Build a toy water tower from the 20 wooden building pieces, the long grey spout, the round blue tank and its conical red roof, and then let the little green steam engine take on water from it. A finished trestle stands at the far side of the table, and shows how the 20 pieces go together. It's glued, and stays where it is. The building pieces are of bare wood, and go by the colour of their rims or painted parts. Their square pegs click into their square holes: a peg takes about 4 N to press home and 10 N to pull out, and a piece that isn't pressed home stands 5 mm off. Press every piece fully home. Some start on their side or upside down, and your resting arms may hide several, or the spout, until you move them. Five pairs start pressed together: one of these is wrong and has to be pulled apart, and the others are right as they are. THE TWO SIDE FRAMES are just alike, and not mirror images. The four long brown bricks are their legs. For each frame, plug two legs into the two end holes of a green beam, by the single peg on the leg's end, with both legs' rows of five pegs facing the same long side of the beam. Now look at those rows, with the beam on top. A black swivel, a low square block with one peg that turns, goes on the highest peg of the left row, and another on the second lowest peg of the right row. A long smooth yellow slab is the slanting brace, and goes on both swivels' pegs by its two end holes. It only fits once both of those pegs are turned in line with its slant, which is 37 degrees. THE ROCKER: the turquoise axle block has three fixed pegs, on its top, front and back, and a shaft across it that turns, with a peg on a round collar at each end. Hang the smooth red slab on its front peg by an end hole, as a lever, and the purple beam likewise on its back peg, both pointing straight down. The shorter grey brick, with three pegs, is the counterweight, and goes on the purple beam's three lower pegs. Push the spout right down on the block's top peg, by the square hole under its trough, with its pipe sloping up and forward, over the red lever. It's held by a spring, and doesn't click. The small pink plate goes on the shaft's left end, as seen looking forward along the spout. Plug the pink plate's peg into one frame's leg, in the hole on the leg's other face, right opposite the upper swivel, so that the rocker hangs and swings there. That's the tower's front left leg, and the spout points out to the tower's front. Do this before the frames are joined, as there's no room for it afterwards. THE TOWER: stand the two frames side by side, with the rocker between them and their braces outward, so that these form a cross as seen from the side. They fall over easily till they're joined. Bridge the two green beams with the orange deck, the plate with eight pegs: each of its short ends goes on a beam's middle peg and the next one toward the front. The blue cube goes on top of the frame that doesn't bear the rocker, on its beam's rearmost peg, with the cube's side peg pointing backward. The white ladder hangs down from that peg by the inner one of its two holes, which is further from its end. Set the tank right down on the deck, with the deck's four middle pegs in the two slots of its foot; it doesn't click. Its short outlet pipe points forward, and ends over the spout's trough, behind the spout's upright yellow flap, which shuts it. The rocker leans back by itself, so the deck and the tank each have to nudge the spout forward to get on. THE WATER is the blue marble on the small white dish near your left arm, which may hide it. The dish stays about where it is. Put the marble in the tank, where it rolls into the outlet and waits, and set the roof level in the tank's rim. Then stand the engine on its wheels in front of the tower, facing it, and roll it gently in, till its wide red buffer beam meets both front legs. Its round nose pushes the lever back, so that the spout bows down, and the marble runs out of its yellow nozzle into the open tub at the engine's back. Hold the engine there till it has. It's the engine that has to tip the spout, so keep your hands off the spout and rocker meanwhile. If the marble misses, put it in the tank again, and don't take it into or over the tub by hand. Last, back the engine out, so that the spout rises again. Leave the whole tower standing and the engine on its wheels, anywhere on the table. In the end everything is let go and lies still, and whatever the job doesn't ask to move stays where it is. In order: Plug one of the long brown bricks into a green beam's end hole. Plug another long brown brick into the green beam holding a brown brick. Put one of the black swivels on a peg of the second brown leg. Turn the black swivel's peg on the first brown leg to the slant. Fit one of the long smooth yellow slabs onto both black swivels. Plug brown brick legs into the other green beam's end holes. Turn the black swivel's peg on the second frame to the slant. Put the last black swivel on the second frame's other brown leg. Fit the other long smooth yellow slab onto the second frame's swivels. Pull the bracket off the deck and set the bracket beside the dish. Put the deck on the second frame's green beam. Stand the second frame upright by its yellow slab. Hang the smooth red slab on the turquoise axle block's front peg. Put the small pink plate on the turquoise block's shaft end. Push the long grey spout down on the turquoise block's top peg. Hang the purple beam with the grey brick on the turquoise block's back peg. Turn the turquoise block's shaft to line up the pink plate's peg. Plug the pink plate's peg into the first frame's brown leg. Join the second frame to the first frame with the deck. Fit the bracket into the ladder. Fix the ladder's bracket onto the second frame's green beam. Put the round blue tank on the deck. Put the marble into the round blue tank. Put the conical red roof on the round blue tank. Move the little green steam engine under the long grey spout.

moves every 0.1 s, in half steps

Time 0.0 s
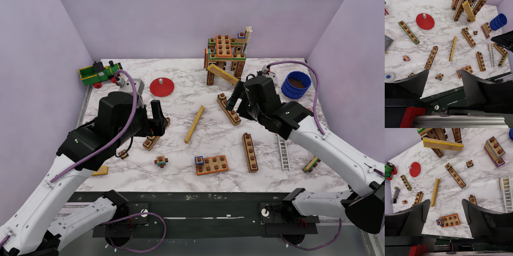C561 R542659362489561578593534486087 L471646340529556577595475482087

R498516511499492494467 L497506529491492503467
R497530522496484488467 L493514558480484508467
R496534524497482486476 L492510562479482506477
R496536531498480484500 L492518574475480505500
R492530533502476487500 L486524568475478505500
